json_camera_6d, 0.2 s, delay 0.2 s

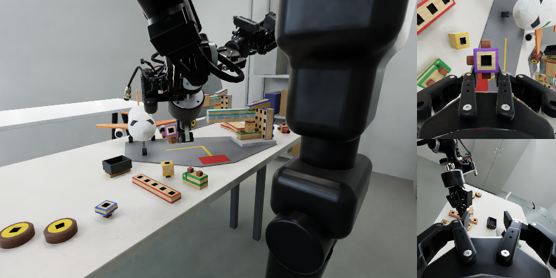R 3 -224 698, -66 52 -54, -75 -53 41, 61. L -72 -14 612, -17 47 86, -18 -88 45, 31. Camera 296, 0 -96 -29
{"right": {"position": [0.003, -0.224, 0.698], "rotation": [0.078, -0.674, -0.734, -0.746, -0.528, 0.405], "gripper": 0.061}, "left": {"position": [-0.072, -0.014, 0.612], "rotation": [-0.968, 0.081, -0.237, -0.182, -0.877, 0.445], "gripper": 0.031}}

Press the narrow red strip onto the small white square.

{"right": {"position": [0.003, -0.224, 0.698], "rotation": [0.078, -0.675, -0.734, -0.746, -0.528, 0.406], "gripper": 0.063}, "left": {"position": [-0.074, 0.018, 0.589], "rotation": [-0.887, 0.199, -0.416, -0.414, -0.741, 0.528], "gripper": 0.000}}
